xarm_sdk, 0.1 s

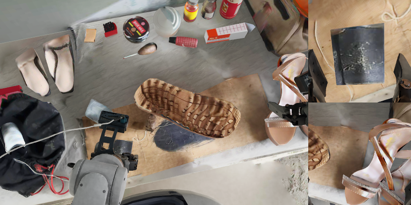R 350 -342 179, 76 22 -61, 29 -96 1, 126. L 298 74 8, 33 -12 -94, -34 -94 0, 92. Camera 166 3 956, 26 -5 -96, -17 -99 0
right.set_servo_cartesian([350.1, -342.5, 179.0, 178.8, -52.6, 17.9])
right.set_gripper_position(850)
left.set_servo_cartesian([298.4, 74.0, 7.9, 179.8, -20.4, -19.8])
left.set_gripper_position(616)

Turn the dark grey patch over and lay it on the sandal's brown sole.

right.set_servo_cartesian([353.0, -330.8, 188.7, 187.1, -51.8, 14.4])
right.set_gripper_position(719)
left.set_servo_cartesian([299.5, 73.9, 8.3, 179.8, -20.5, -19.9])
left.set_gripper_position(340)
